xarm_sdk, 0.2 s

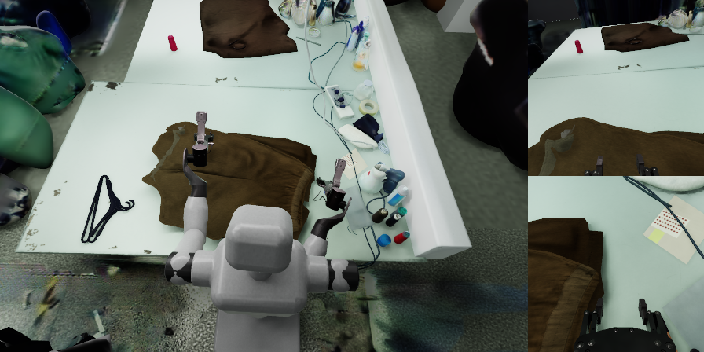R 505 -297 101, 71 -4 -71, -21 -96 -16, 52. L 670 305 215, 84 14 -52, 10 -99 -11, 50. Camera -149 -1 1288, 49 1 -87, 5 -100 2
right.set_servo_cartesian([505.1, -297.5, 101.3, -167.3, -43.7, -21.1])
right.set_gripper_position(621)
left.set_servo_cartesian([669.6, 305.1, 214.9, -168.5, -58.1, -4.2])
left.set_gripper_position(600)

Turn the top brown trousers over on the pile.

right.set_servo_cartesian([510.9, -288.4, 100.1, -166.1, -43.3, -23.8])
right.set_gripper_position(639)
left.set_servo_cartesian([677.4, 310.4, 207.9, -168.0, -56.7, -3.7])
left.set_gripper_position(597)
